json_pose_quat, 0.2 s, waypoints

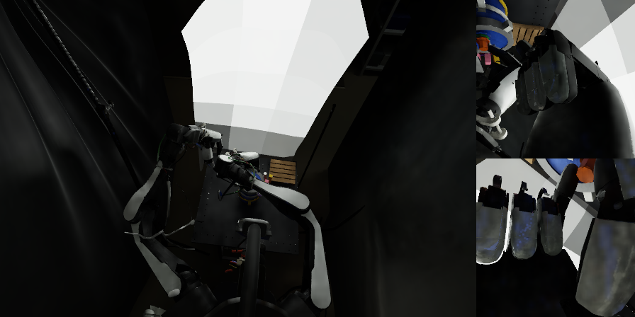R 467 37 174, -4 21 -98, -88 46 14, 21, tips 39 96 68, 41 49 72, 22 74 4, 36 74 -10, 49 73 -28. L 490 177 264, -43 -48 -77, 90 -17 -39, 65, tips 22 -116 86, 21 -25 88, 23 -73 23, 40 -70 13, 57 -68 2. Camera -108 38 1168, 56 4 -83, 11 -99 3
{"right": {"position": [0.467, 0.037, 0.174], "rotation": [0.035, -0.511, 0.853, 0.100], "gripper": 0.021, "thumb": [0.039, 0.096, 0.068], "index": [0.041, 0.049, 0.072], "middle": [0.022, 0.074, 0.004], "ring": [0.036, 0.074, -0.010], "little": [0.049, 0.073, -0.028]}, "left": {"position": [0.490, 0.177, 0.264], "rotation": [0.032, 0.687, 0.642, -0.340], "gripper": 0.065, "thumb": [0.022, -0.116, 0.086], "index": [0.021, -0.025, 0.088], "middle": [0.023, -0.073, 0.023], "ring": [0.040, -0.070, 0.013], "little": [0.057, -0.068, 0.002]}}

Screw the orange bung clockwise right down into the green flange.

{"right": {"rotation": [0.035, -0.515, 0.850, 0.101], "gripper": 0.029, "thumb": [0.038, 0.097, 0.068], "index": [0.041, 0.050, 0.072]}, "left": {"gripper": 0.070, "thumb": [0.022, -0.115, 0.086], "index": [0.021, -0.026, 0.088]}}
